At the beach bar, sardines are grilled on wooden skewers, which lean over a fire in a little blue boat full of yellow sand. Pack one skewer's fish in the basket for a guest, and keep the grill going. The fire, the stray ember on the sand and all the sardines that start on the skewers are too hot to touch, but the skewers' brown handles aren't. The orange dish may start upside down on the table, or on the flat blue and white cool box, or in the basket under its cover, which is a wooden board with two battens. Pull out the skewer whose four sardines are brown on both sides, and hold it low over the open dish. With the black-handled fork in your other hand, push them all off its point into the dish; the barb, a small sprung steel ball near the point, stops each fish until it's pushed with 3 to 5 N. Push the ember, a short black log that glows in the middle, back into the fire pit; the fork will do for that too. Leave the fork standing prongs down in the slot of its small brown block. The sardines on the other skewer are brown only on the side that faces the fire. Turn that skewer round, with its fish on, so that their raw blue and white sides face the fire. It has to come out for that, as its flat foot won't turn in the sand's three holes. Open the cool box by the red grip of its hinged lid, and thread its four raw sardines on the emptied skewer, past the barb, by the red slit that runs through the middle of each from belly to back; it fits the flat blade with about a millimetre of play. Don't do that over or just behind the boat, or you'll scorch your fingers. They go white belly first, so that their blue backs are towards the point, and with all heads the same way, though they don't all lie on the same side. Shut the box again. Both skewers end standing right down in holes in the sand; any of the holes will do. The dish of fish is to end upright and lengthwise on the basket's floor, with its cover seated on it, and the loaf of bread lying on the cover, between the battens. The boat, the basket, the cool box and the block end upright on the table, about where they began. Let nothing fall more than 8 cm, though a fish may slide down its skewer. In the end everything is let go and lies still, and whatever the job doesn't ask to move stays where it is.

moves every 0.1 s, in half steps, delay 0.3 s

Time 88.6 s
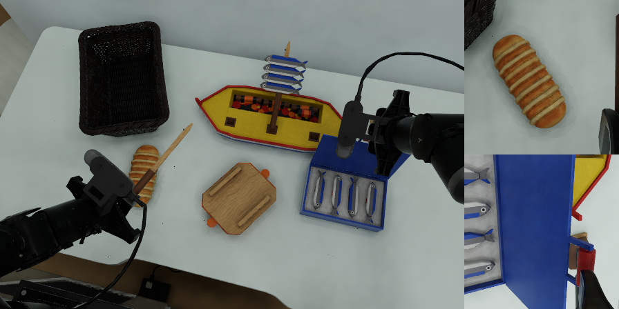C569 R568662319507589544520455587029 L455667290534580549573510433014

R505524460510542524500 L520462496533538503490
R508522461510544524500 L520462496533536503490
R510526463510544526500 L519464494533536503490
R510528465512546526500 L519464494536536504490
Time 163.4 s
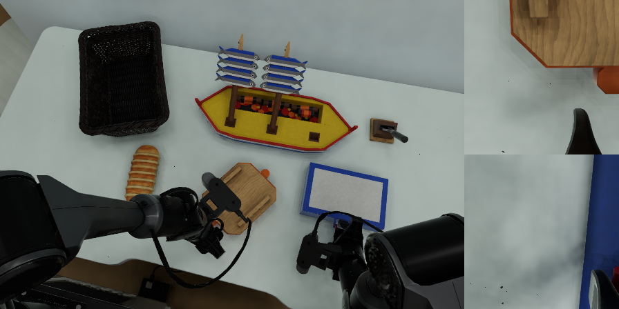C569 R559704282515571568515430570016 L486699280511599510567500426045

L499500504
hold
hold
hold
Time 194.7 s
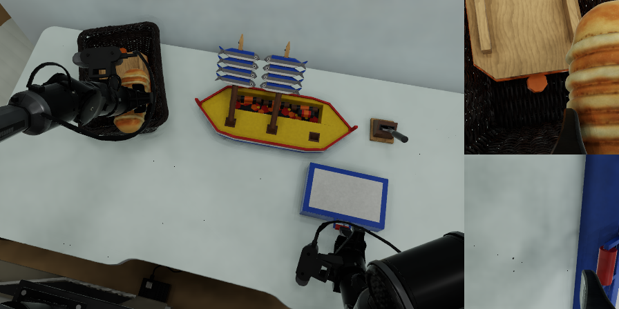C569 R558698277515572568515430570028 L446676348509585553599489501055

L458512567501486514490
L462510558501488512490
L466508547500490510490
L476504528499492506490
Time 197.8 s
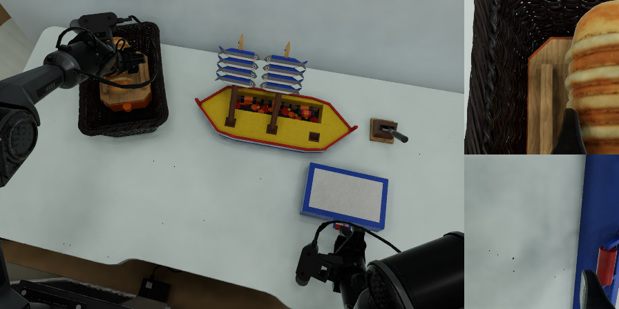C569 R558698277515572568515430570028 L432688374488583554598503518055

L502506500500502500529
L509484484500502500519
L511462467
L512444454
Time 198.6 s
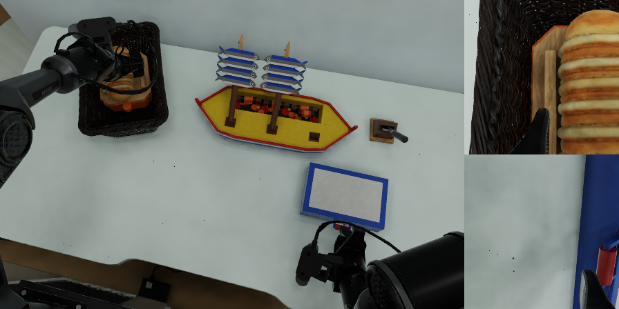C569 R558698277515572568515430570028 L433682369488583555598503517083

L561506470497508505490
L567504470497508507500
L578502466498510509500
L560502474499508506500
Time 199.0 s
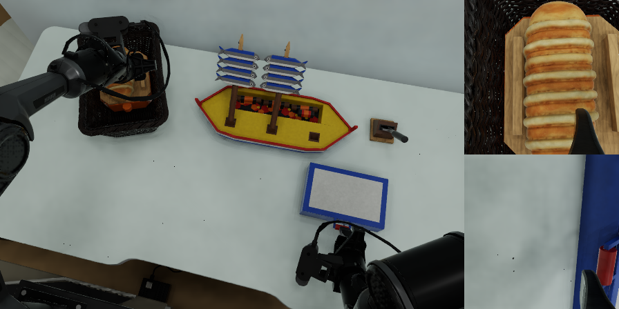C569 R558698277515572568515430570028 L442679365489583555599504514041

L562502476501508506500
L566502475502508508500
L580502472502508510500
L563506478502506508500
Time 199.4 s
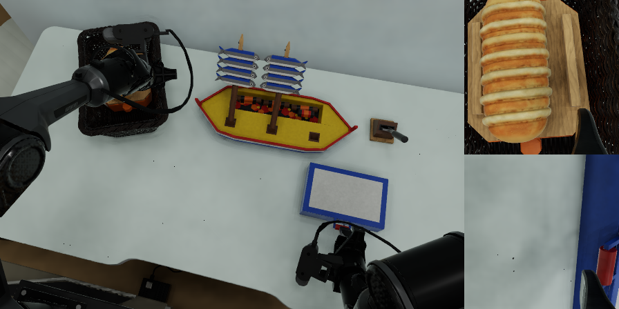C569 R558698277515572568515430570028 L453678361490583556599507508040

L563512478504506507500
L566514475504506507500
L578516472506508509500
L561514478504506507500
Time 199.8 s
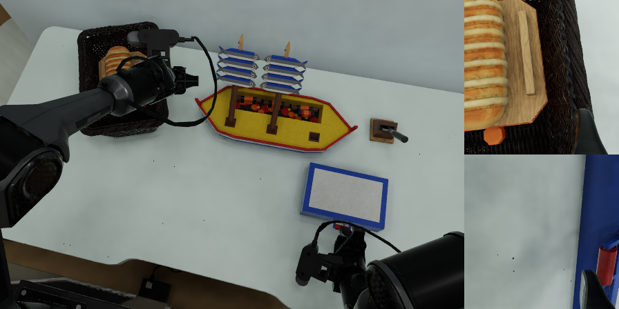C569 R558698277515572568515430570028 L466677357489581558599510504040

L561514478505506505500
L565516477508506506500
L578520472510508506500
L560518476508506506500
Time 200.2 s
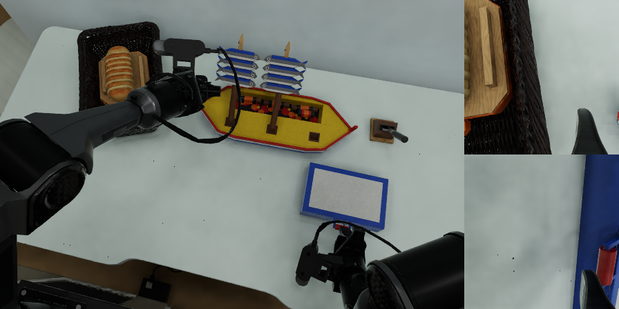C569 R558698277515572568515430570028 L475678355490579561599512501040

L561518478509506504500
L565520479511504504500
L576524474515506503500
L559520478511506504500
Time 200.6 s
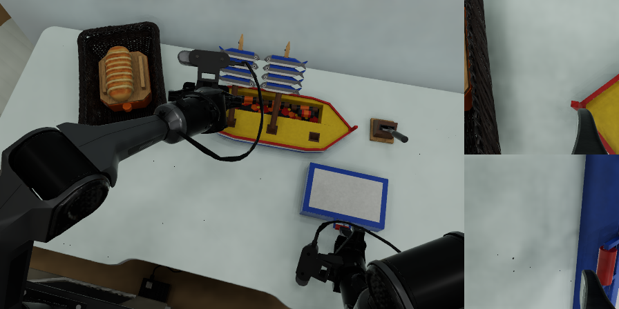C569 R558698277515572568515430570028 L486680351491576565599514498040

L559522478513506501500
L565524479515504501500
L576526474516504498500
L558522477512504499500
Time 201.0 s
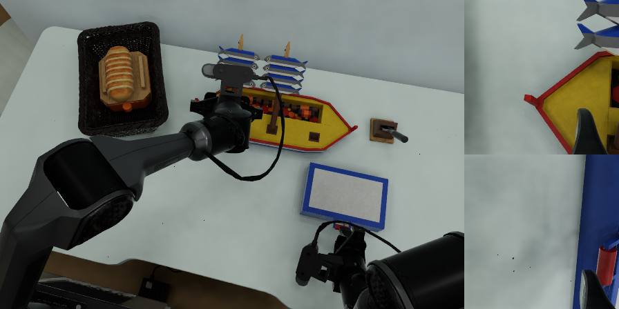C569 R558698277515572568515430570028 L497683348493571570599515495040

L558522477514504499500
L557524481516504496500
L559524480516504496500
L555524479514506497500
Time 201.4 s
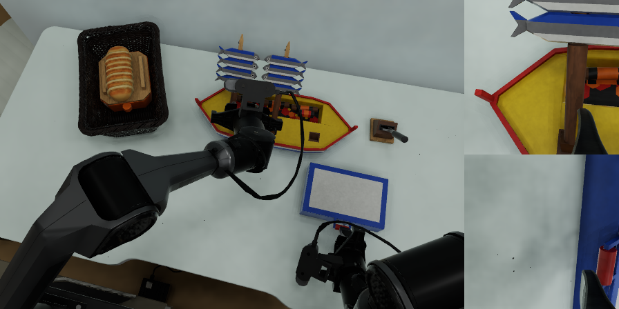C569 R558698277515572568515430570028 L509686345496565576599513494040

L535518484510504500500
L528514488508502498500
L524512488508500498500
L524512488508502498500
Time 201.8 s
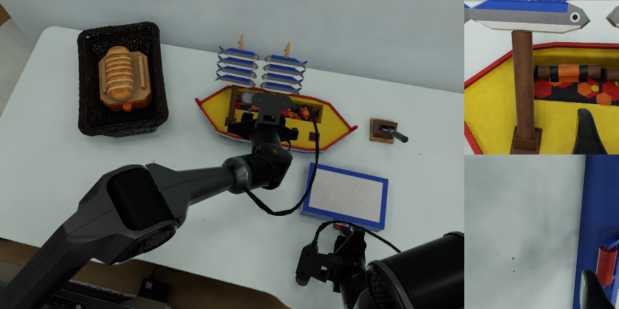C569 R558698277515572568515430570028 L517689343500561579599511492040

L524514486508502498500
L522514487508502498500
L518512490506502501500
L518512490506502501500
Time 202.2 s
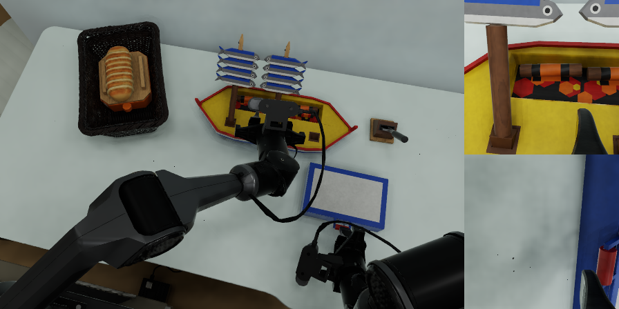C569 R558698277515572568515430570028 L521690342502558582599509492040

L518510490506502501500
L512510489
L508508490
L505506493
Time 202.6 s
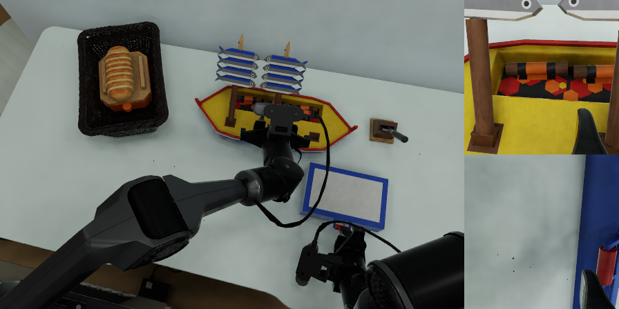C569 R558698277515572568515430570028 L523691341503556583599508491040

L503506493
L501506494
L501508494
L501506494
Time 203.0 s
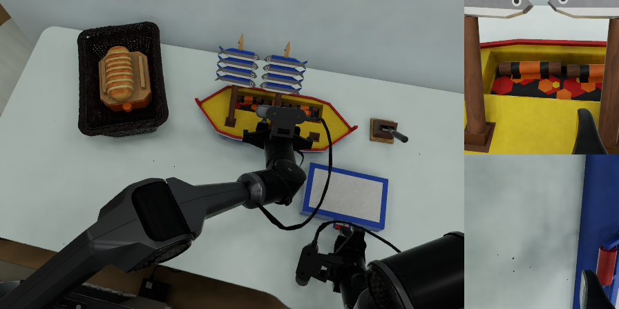C569 R558698277515572568515430570028 L524691341503555583599507491040

L501506496
hold
hold
hold
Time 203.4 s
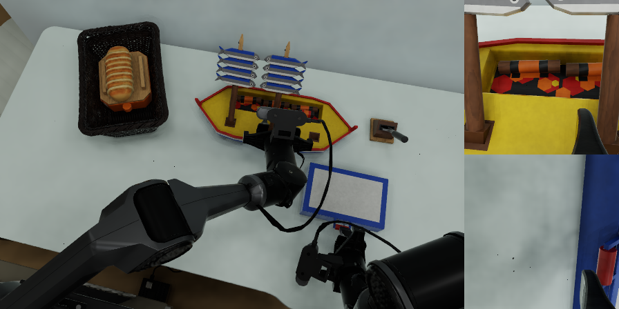C569 R558698277515572568515430570028 L524692340503555584599508491040

hold
hold
R497492505504504509518 L500510516
R492484508506508517518 L499522533
R487472513511512528509 L498530546498500498500
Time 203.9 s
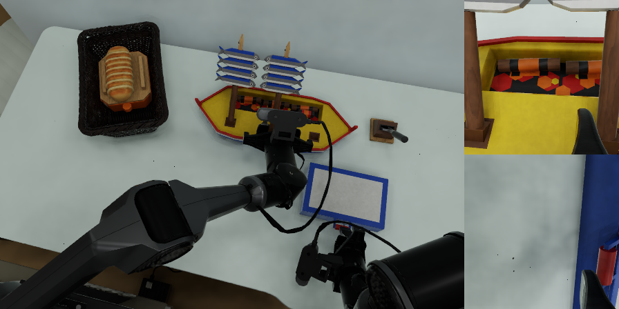C569 R558698277515572568515430570032 L524693340503555584599509491040

R483464516512514536500 L496534554
R483462516512516542500 L495524540
R481460517512516542500 L499514521
R481458515510516545500 L501506506496500499460
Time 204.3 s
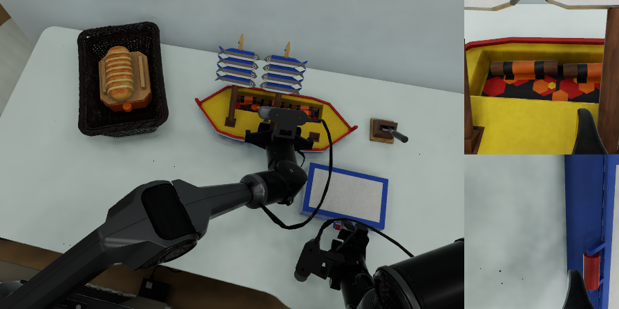C569 R556694279510569572530430564045 L524697346503554584599509491040

R482460512508516543500 L506500501498502498460
R482460512508516545500 L504500499498502498475
R482460512508516543500 L498502500498500498487
R482458512506514546500 L500496498498500498487
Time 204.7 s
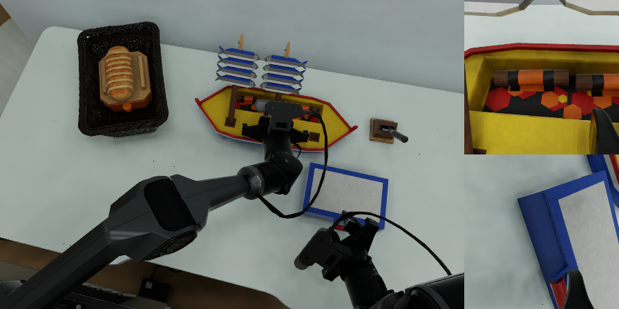C569 R553687282501565576550434556045 L524698348503554584599509491014

R485456514506512546500 L499490496498500498487
R485456514506512546500 L501484494
R482454512506510546500 L500478492
R482454512504510546500 L501464506
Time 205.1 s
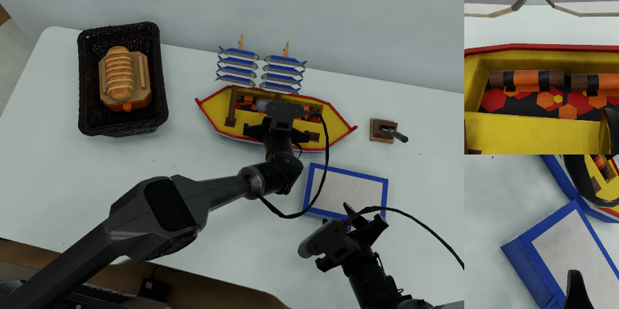C569 R550679285493560580570446547045 L524698348503554584599508491014

R483452514504508546500 L502450518
R483450516502506547500 L505438532
R484446520504506546500 L507426541
R483442524504504546500 L508412552
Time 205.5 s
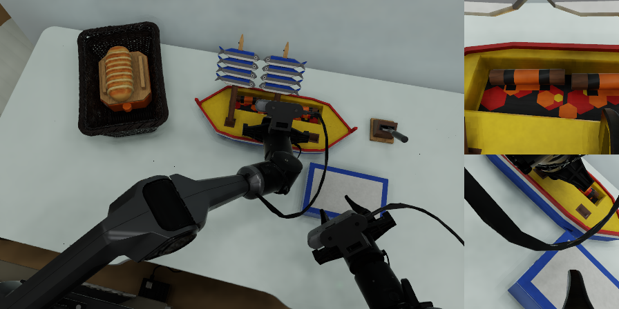C569 R548671287483553583585465540045 L524698347503556583599509491014

R483440526504504546500 L511400559507500496490
R481438527502502547500 L503428542505500495490
R481438527502500545500 L495462524
R481436527500498545500 L499472515498508492490
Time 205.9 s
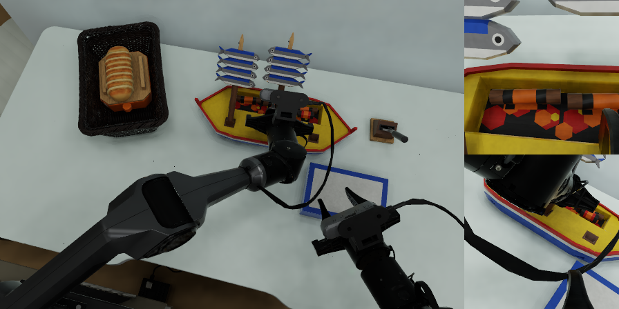C569 R545663290473546585593488536045 L526689353503556583599509490014

R484436528500496545500 L507460515495516487490
R482432529498492546500 L511440512493528477490
R480430531496490544500 L515424511491536469490
R477426532496486544500 L512418499490538465490
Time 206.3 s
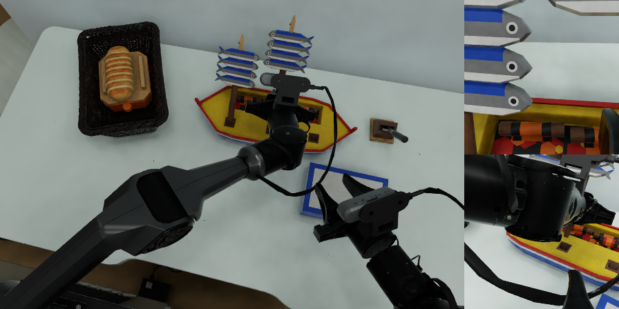C569 R541653293463537585593513535045 L526685355505556582599509488014

R477424534493484543500 L510416490490538463490
R475424534491482541500 L506420474490538463490
R471420535490478539500 L506420464488540464490
R467418536488474536500 L505422452487540462490
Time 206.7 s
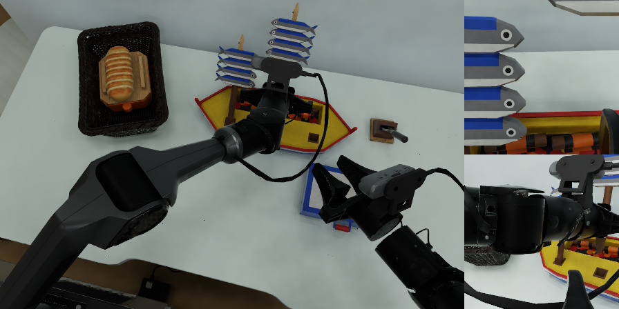C569 R538642299450529582584537539045 L526676355528560575595492471014

R466420539483472533500 L505420448487540462490
R464428539477470526500 L501418440487538460490
R464436539474468522500 L502418436487538462490
R468450532474472514500 L501416432487536462490
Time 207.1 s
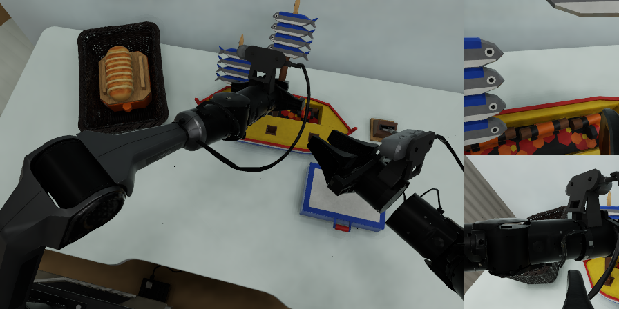C569 R532629305434521572569557546045 L526666347553558562584472455014

R473462527477476509500 L499414431487536462490
R483480516484484504500 L501432451493528471490
R492494510492492502500 L499432451493526471490
R497502505 L494428446491528469490
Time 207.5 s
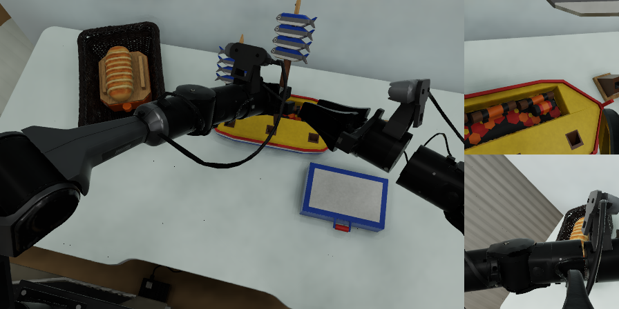C569 R527619310422522559555569547045 L525656337573551546568453444014

R499502506 L496436454494524473490
R499500506 L493428450493526471490
R499500506 L489422443493528469490
R499500504 L490430449494524473490
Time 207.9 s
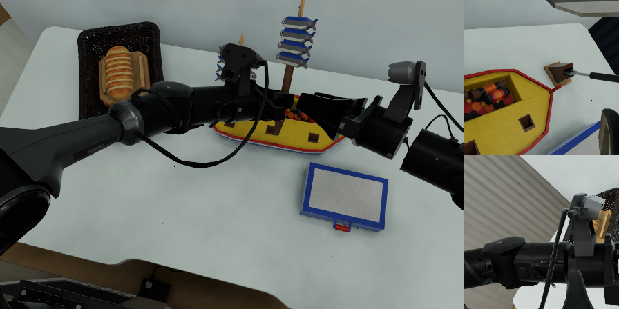C569 R526618311420523555553572546045 L525648329584543533553441439014

L487430452494524473490
L485434454494522475490
L485436454494522475490
L487442460497518478490
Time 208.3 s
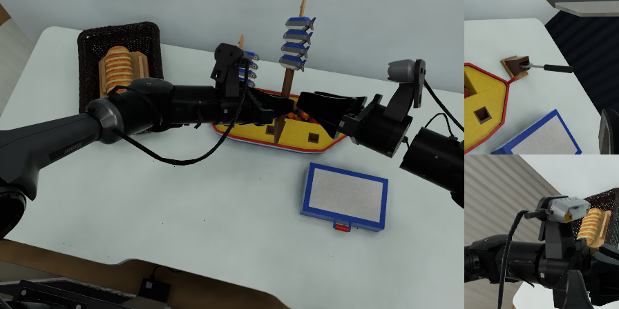C569 R526618312420523555553572546045 L524639320593532519537432437014

L488448466498516480490
L488452474498514482490
L489456478498512484490
L489460480501510485490
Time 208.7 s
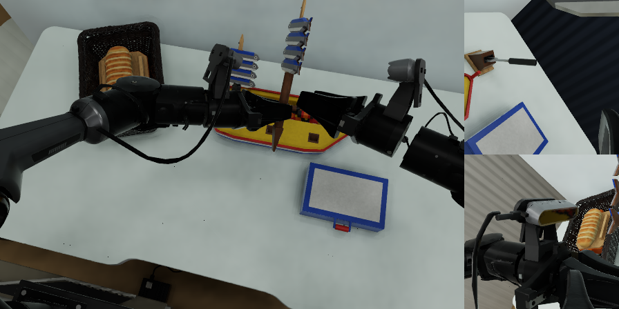C569 R526618312420523555553572546045 L522634315596525510525427437014

L490462482501508487490
L490462482501508487490
L490462482501508487490
L491466486501508487490
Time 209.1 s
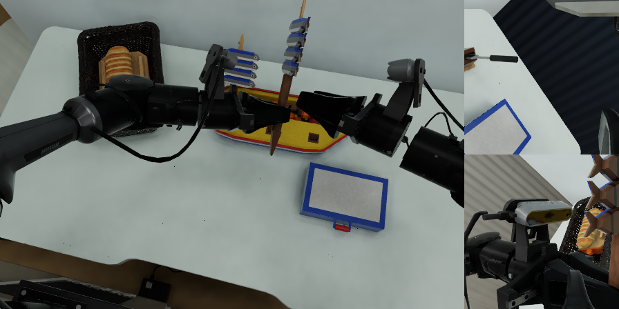C569 R526618312420523555553572546045 L521631313597522506521425437014

L493470489500506490490
L494472493500504492490
L495474495502504491490
L495474495502502491490
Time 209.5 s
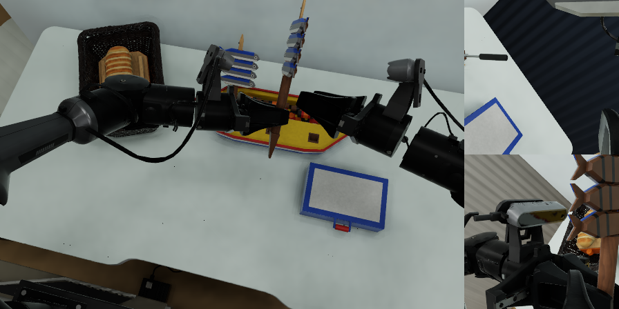C569 R526618312420523555553572546045 L520630311598519504517425437014

L495474497502502491490
L497478497503502493490
L498486498503502493490
L498490500
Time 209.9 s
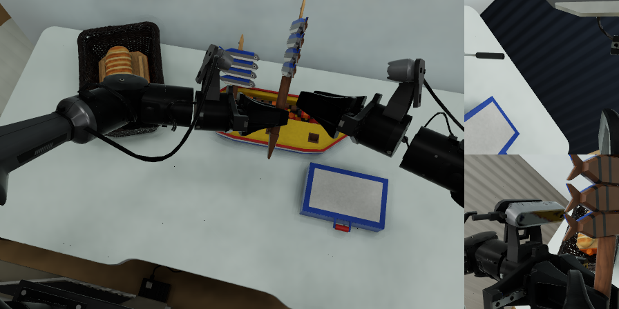C569 R526618312420523555553571546045 L520628310598518502515424437014

L500494502
hold
hold
hold
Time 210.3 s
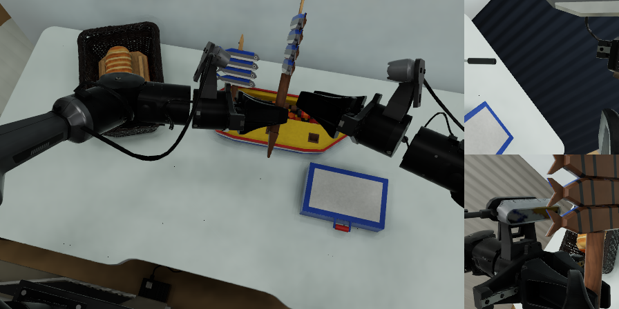C569 R526618312420523555553571546045 L520626310599516502513425436014

R484504510
R471506519500500498500
R468508524
R476508528
R484506528
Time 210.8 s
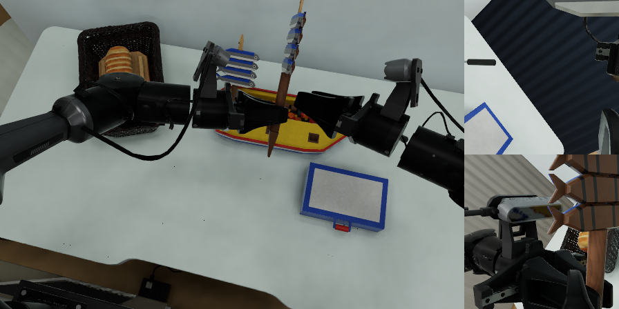C569 R523618312419524553552571547045 L520626310599515502513424436014

R489506525
R493504522
R493502522500506498500
R492502520500506498500
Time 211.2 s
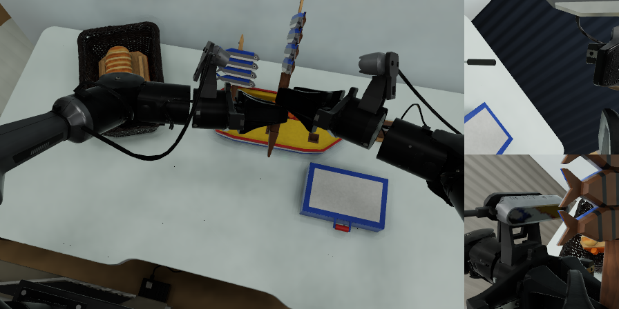C569 R519620315419524553552571548045 L520626310599515502513424436014

R496502519500506498500
R501504514
R505502511498506500500
R504500507498504502460
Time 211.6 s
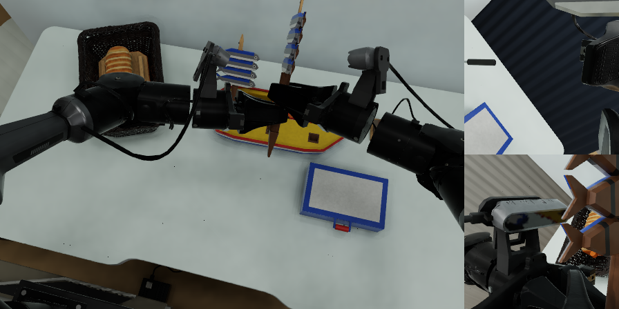C569 R516620317419525553553570548045 L520626310599515502513424436014

R503498503498502502460
R503498503498502502470
R503496503500502502486
R503496503500502502487
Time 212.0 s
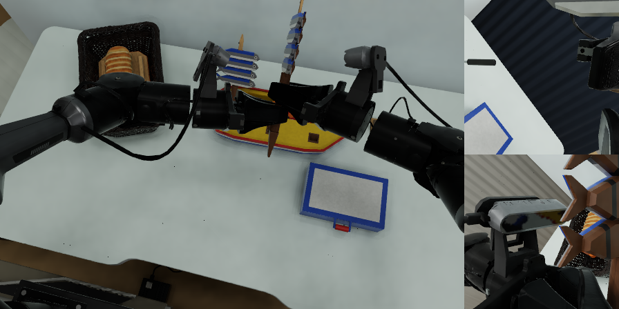C569 R516621317419525553553570548014 L520626310599515502513424436014

R503496503500502502487
R503496503
R503496503
R503498503
R503498503
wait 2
L500502500498498500527
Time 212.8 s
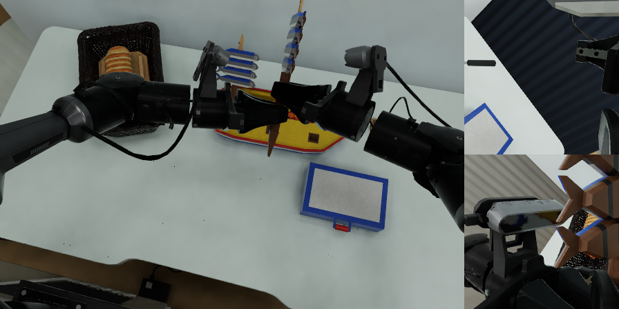C569 R516621318419525553553570547013 L520626310599515502513425435014

L500502500498498500527
L498502500498500502519
L498504500
hold
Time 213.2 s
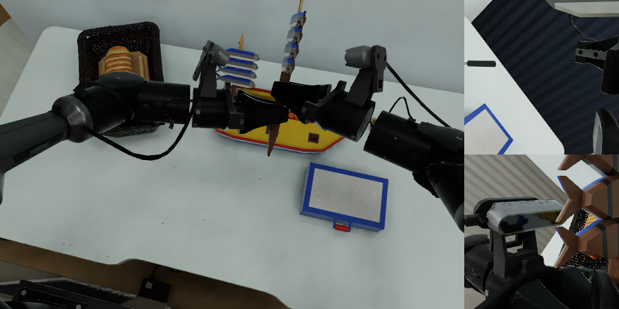C569 R516621318419525554553570547013 L520626311599515503513424436037

L500504498
hold
L477500499
L455496500
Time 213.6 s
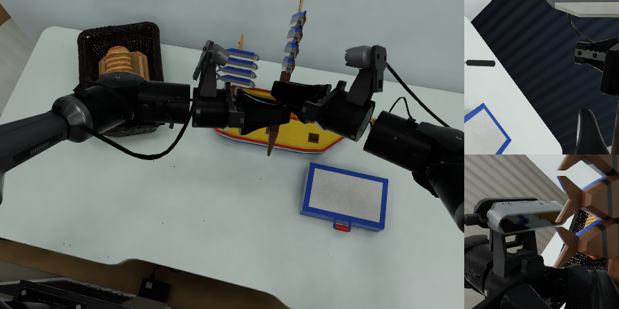C569 R516621318419525554553571547013 L520626311599515502513424437039

L438492498502500500500
L435490492
L439514493500500502500
L444538496502498508500
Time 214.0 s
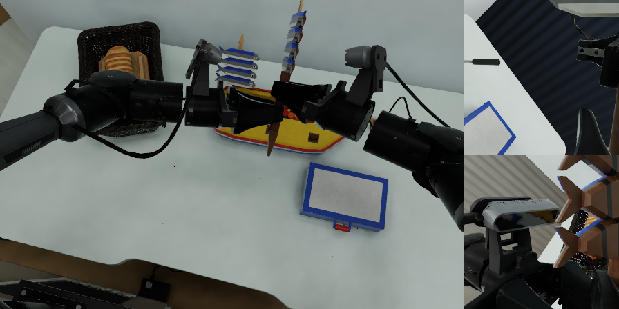C569 R516621318419525554553571547013 L514625312599516504515425436039

R505510511499506494490 L445558500503496512500
R508520525498512490490 L445566502501494512500
R511528532497516488490 L445564502503494512500
R513538540496518484490 L446566504503494512500
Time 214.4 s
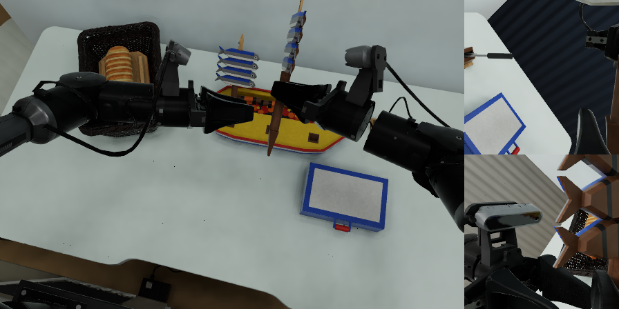C569 R517621318420525554554570547013 L504630312598520506519425436039

R516546545496520482490 L444568505501494514500
R520548551498522480490 L446572504501494514500
R522550550498522480490 L446576504500492516500
R523550548497524478490 L444580507500492516500
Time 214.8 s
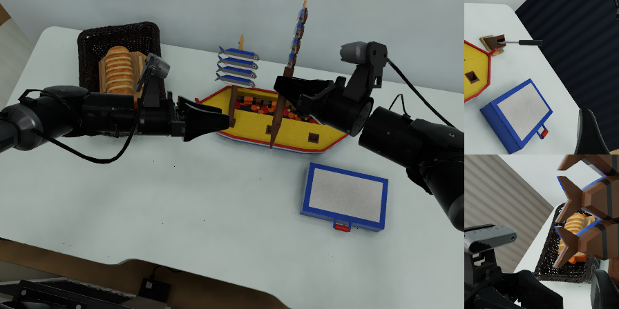C569 R519626324428532561564566540013 L495639314596526512527428436039

R525548546496524480490 L445578508500492516500
R527548545495524479490 L442580507500492516500
R529546545497524478490 L442580507500492516500
R528546543497522478490 L444578505500492516500
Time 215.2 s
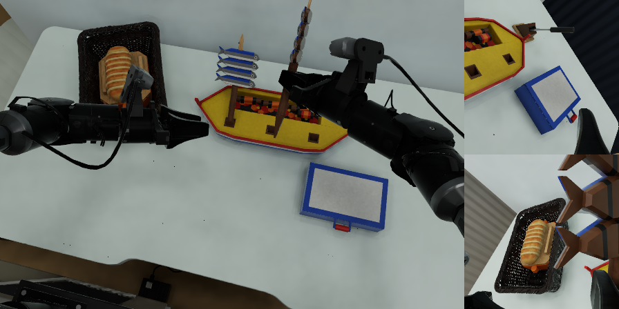C569 R523635333443542570577556529013 L484651316592535517537431437039

R535550545496524474490 L446576504499492515500
R540556550495528470490 L448574504499492515500
R544558551494532466490 L465554500498496511500
R548558551496532464490 L483530496499498506500
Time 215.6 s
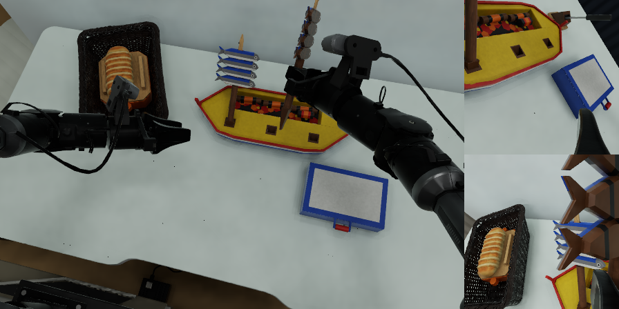C569 R528641339456549575586548520013 L476661318589541522545435439039

R550556548496532464490 L494516493
R551554546496532464490 L498510492
R549550542496532464490 L498510492
R550546538496532464490 L499510494
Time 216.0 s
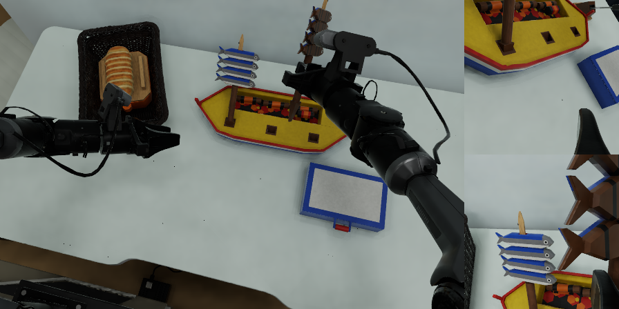C569 R534651347479557579595531503013 L472666319586545524549438439039

R546544533496534464490 L499508494
R546542531496534464490 L500506498
R543542525496534464490
R541540519496534464490
